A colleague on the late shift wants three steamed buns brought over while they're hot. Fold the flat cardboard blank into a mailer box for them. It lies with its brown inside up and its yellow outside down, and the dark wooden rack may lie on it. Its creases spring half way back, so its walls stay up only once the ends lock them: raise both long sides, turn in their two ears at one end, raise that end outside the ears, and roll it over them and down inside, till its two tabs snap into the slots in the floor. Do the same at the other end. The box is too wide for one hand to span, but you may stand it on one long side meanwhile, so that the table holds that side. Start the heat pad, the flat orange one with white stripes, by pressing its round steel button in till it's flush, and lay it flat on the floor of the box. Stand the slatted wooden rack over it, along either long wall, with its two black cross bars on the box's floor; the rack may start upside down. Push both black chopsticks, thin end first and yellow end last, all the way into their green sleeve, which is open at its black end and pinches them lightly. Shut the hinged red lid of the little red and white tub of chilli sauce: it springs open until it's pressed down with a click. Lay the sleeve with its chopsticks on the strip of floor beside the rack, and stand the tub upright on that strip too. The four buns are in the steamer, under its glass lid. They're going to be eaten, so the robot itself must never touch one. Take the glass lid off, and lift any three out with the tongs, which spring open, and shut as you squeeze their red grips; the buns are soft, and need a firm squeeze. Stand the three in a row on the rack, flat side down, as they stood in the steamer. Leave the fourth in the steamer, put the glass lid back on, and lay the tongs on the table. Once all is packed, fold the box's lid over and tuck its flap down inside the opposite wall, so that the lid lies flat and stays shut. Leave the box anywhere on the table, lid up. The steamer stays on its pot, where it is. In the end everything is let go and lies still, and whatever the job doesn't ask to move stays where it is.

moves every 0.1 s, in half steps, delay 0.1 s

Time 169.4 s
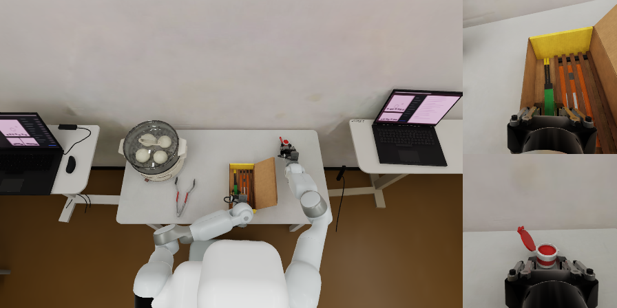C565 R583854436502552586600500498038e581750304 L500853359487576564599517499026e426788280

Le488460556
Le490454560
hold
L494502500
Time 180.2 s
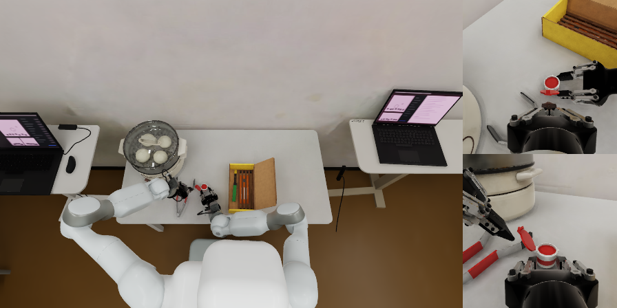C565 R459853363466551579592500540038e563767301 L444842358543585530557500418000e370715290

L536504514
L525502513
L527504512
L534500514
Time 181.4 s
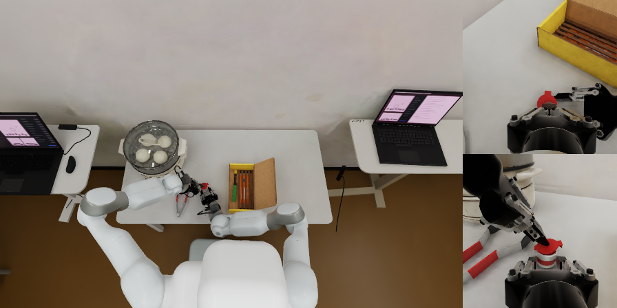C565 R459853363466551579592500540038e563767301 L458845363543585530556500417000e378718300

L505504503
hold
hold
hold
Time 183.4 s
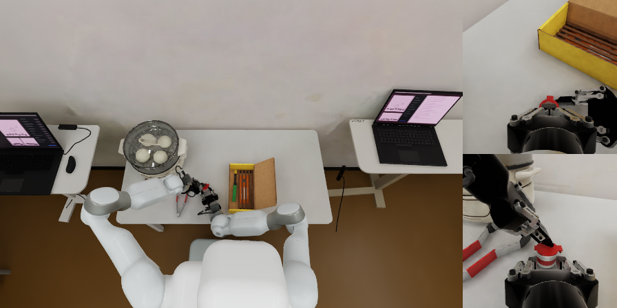C565 R459854363466552579592499540038e563767301 L460847365545584531557500418000e379720301

L497504497
L496504495
R498500501500498500518 L496474495
R498500501500498500518 L496446495
R506506500499500498514 L501446497
R510510497 L505474496
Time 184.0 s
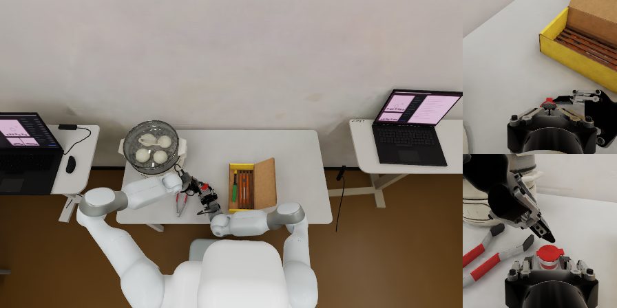C565 R458852364465550579591500541052e563766301 L459841365544584531557501418000e378718299

R508510498e506508492 L503494495
R517492476e524506488
R527474454
R523474453
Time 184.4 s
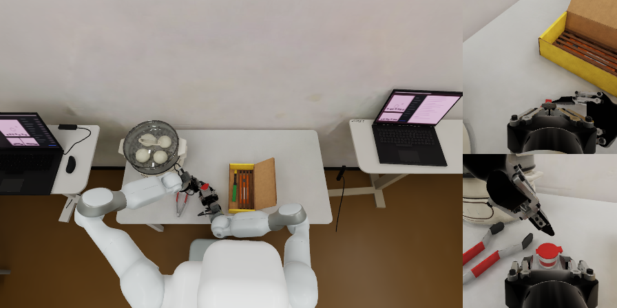C565 R460851361465551579591499540054e565767300 L459839365545584531557500418000e377716299

R523472453
R528464449
R523470455
R534468483498490494500e555476493 L499500498495492504540
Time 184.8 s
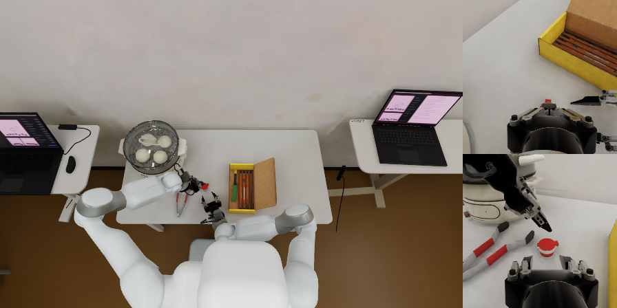C565 R464844351465551579591500541054e573764299 L459839365545584531557500418000e377716299

R550458507496482489500e575448499 L499500498490486507540
R565448526498482488500 L507498502490486507540
R565446528500482487500 L505496503490484507532
R564450524500482487500 L501498502490484509519
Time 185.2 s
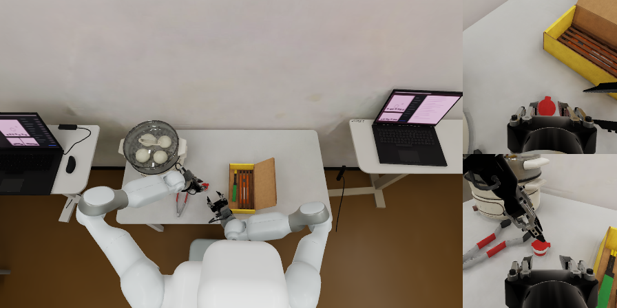C565 R473837350459556572585495552054e585755299 L458839364537588528565497424046e379716301

R562450524498482488500 L503498501490484509509
R564450524498482486500 L505498503488484508500e532478528
R565446526500480485500 L503498503488484508500e537470532
R564446524500480487500 L492500507491484511500
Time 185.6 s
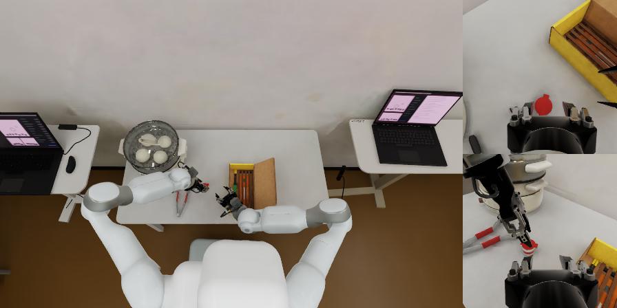C565 R483828353454562564575489565054e599739297 L459839363529593524574494433059e383714304

R565446526500482487500 L490504503489484512500
R565448526500482485500 L497502503488484510500e541476529
R563448526500482487500e548442460 L500500506490484509500e548466531
R565446526500482487500e543446457 L490500507492484513500
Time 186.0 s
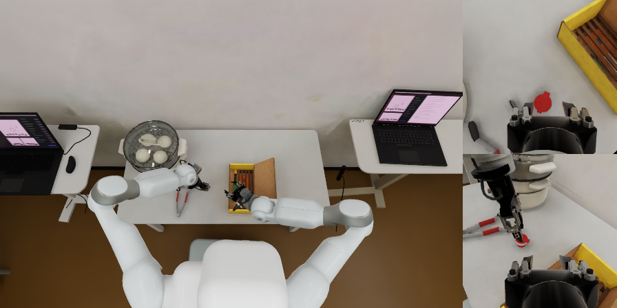C565 R495819356451568555563484576054e609725292 L459839362520596518582494443059e390710309

R565446526500484487500 L489502506489484512500
R563446528500484487500 L495502506488484510500e550476524
R565448526500482485500 L498500507490484509500e559468528
R565448528500482485500 L490500509492484513500
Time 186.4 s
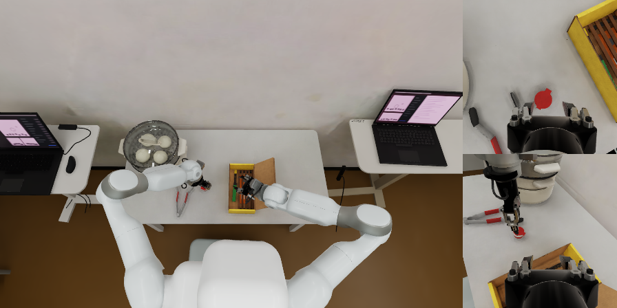C565 R506809358450574545549481585054e616714285 L458839361511599510589495454059e399706314

R563448528500484487500 L488502508489484512500
R563448528500484487500e508438479 L494502506488484510500
R563450526500482485500e502436485 L495502504491484511500e559480519
R559450528502482485500 L497502505490486509500e560478519
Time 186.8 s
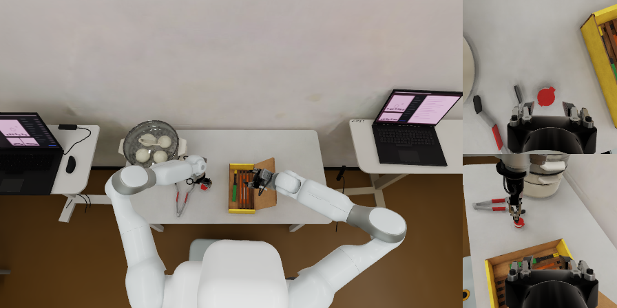C565 R517800361451579536534479592054e618704280 L457839361503600502594498466059e407704318

R536466520501490491500 L492500509496492508500
R530474514500492494500 L489500512501496504500
R530478507498490494500 L495500504
R530476514500492494500e493466498 L497500503
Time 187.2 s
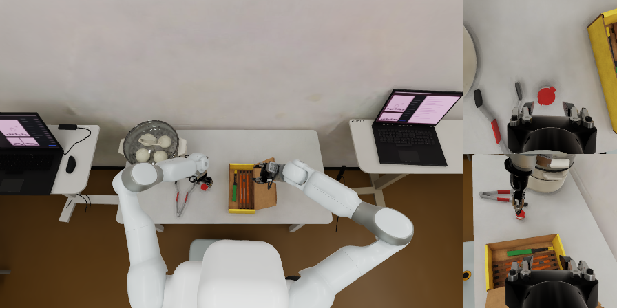C565 R524794364452582531524478595054e618698278 L457839361500600499596500471059e413701320

R524482511500494494500e492466501 L497500503
R519484509500494494500 L497502503e514492504
R515486508501496496500 Le516490503
R514490506501496496500
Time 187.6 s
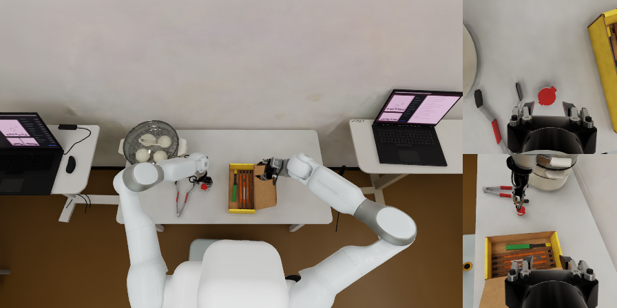C565 R529790366454584529519478596054e617693278 L457840361499600499596501471059e414701320

R512492505
R512490505499496498500
R511492503499496496500e492480502
R509496503e492482502
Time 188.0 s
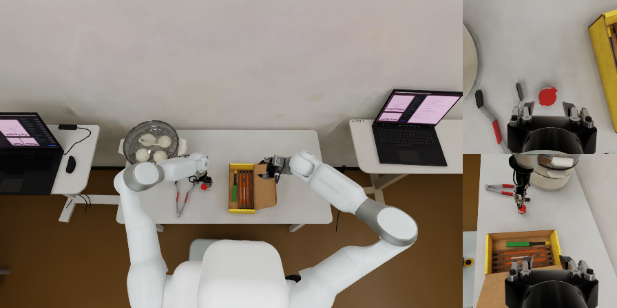C565 R531788366454585527516478596054e617692277 L456839362499600499596501471059e415700320

R503498501
hold
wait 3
L501516502
L501532502
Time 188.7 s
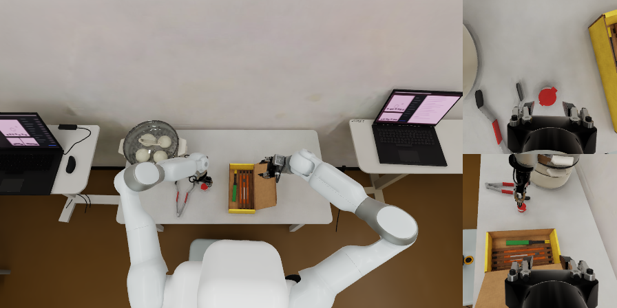C565 R531788366455585527515478596054e616690278 L457840362499600500596501471059e415700320

L499536498
L499522498
L500518500
L500520500
